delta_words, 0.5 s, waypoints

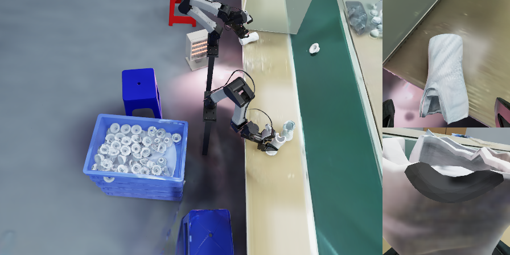R 455 1324 576, 93 21 -30, -26 -20 -95, 56. L 348 1278 1369, 64 71 29, 42 0 -91, 87. Camera 1389, 0 89 46, 100 0 0

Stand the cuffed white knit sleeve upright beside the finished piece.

R left 3 down 12 away 8 tipaway 1 ccw 2 tipleft 1 close 40 L right 0 tipaway 0 close 1
